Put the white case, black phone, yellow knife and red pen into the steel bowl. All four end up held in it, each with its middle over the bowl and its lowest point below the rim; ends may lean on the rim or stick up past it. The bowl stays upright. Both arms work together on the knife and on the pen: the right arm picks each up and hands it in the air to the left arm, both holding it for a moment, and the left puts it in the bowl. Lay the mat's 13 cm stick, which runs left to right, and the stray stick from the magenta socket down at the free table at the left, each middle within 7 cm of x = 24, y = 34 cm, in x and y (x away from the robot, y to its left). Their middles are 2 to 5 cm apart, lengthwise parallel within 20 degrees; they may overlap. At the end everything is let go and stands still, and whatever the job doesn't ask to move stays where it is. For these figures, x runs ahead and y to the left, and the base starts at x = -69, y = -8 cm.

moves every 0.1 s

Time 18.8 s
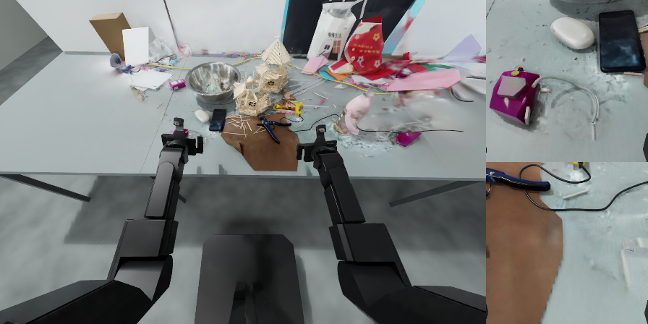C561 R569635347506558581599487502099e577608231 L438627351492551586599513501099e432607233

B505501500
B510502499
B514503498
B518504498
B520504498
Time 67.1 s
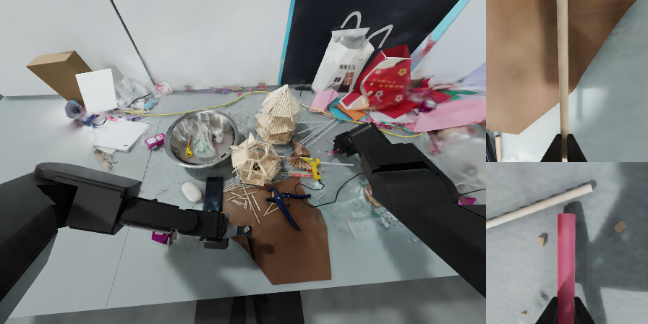C560 R611656355492597522539523411009e600578277 L482649264508600498496498400003e410569282

R514489497502507515500 L495477507502499497500
R515488498503508515500 L498486507
R508487495502506512500 L501492506
R503485492501505508500 L502492506
R496479494503502501500 L502492506
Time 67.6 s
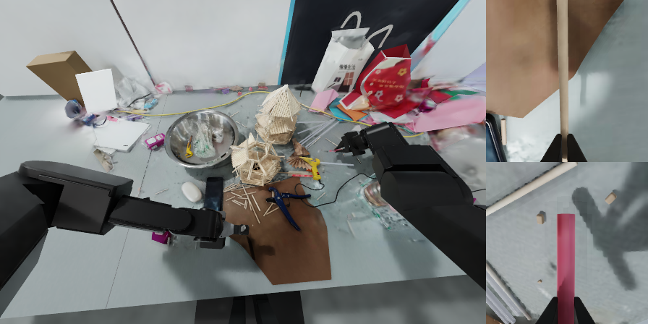C560 R610651352472593524523531408009e604578274 L481646264509600498496499400003e407566282

R492477492504499495500 L502492506
R491468494507497490500 L501494506
R491460497509496486500 L499496505
R494466501509495489500 L498498502
R494470501508495490500
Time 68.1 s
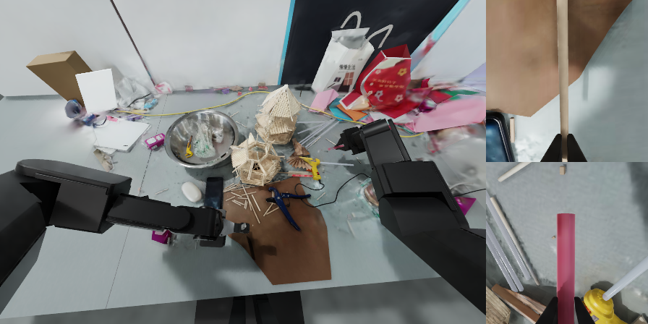C560 R604639350482593531528535411009e604586263 L482644265510600499496500400003e406566282

R497474496505497489500e500507488
R495476494505497490500e500506488
R492479497505497493500
R493483497504497493500
R497487496503498494500
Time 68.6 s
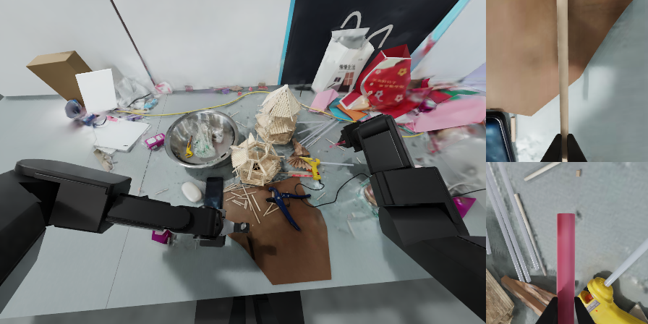C560 R602630348493593536535536414009e604587260 L481644265510600500496500400003e406565282

R498489496502498495500
R499491496501498495500
R498491497502498495500
R501491496502498495500
R500491495502498495500
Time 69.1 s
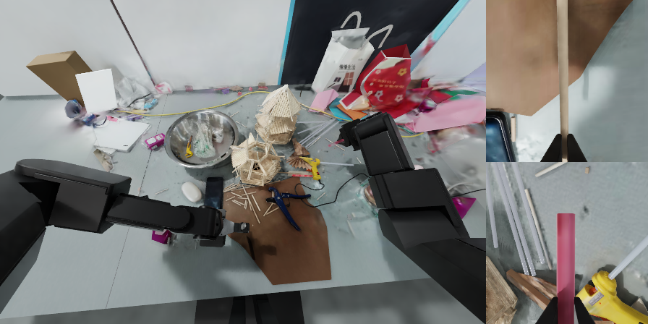C560 R599627348497592538538537415009e604588260 L481644265510600500496500400003e406565282

R502494495501499495500
R504496496501499497500
R505497497
R506497496
R506497497
R506497497
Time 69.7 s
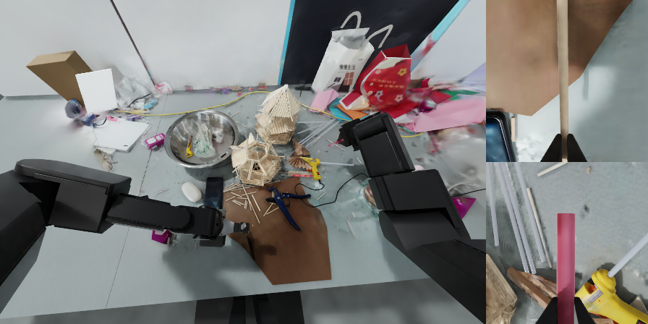C560 R599626347498592539539537415009e604588259 L481644265510600500496500400003e406565282

R505498497
R503499498
hold
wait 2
R498499498501499500500 L490501507500498500500
R494497497502497501500 L479501513500497500500
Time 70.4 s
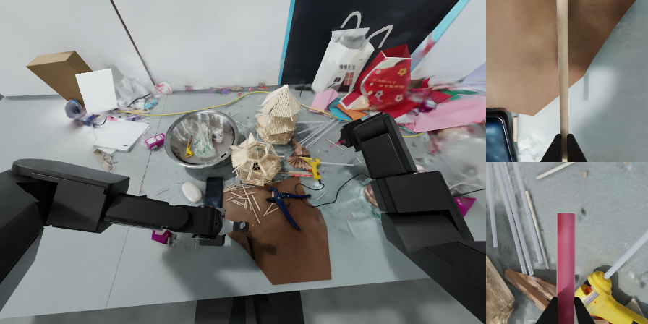C560 R599625346499592540540537416009e605588258 L480644267511599500497500400003e404564282

R491496495504496502500 L467501520500495502500
R491494495505496503500 L465502521500494502500
R490494495504496503500 L465504522501493502500
R489492496505495503500 L464505522500493502500
R487491496506495504500 L463505521500494502500
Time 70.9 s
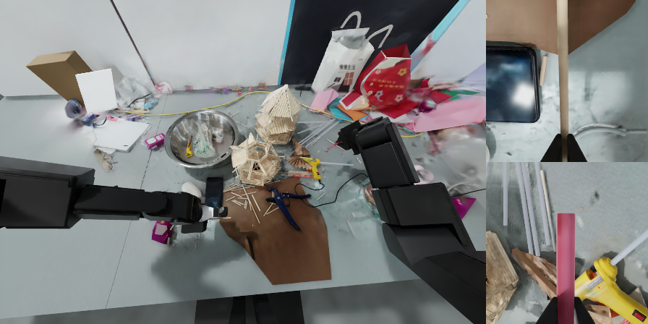C560 R595624344494589545547542422009e605590253 L466643274511599500505499400003e394554278

R488492493505495504500 L463504524501493502500
R488493494505495504500 L463504523500493502500e482484486
R488492495506495504500 L463504523501494502500e483486486
R488492495506495505500 L463505522500492502500
R486493494505495505500 L462506518499493502500
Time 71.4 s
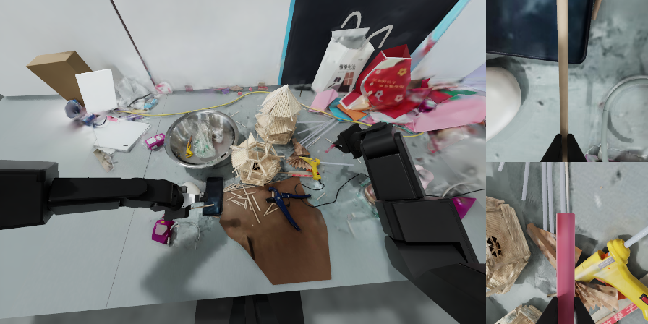C560 R589621340484584552553551432009e605592245 L449644284511599501516499401003e385545272

R486493495505495504500 L462504524501493502500
R486492495506495504500 L461503525501493502500
R486493494506495505500 L461504523501493502500
R486493494505495505500 L461505523500493502500
R485494495505495505500 L461506522500493502500
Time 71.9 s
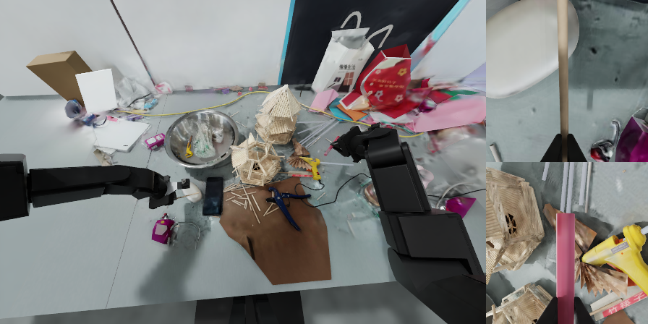C560 R585618337477580556557558441009e605593239 L435644293511599502524499403003e381539269

R484493496505495505500 L461509524501492503500
R484494494505495505500 L461510522500492503500
R483493494505495505500 L461511521500493502500
R483493494505495505500 L460511523501493502500e500504498
R483493495506495506500 L460512523500493502500e501506499
